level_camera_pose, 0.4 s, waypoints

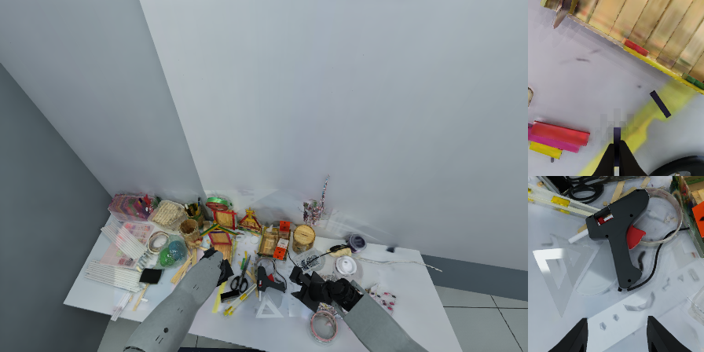R 94 872 257, -56 77 31, 48 0 88, 38. L -193 977 327, -4 100 8, 88 0 47, 4. Base. Camera 1002, -2 74 67, 100 2 0
R524718314444577531548500588038 L452744332496600508588500547004 B500500500

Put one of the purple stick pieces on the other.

R524718314444577531548500588040 L452742330498600509598500521002
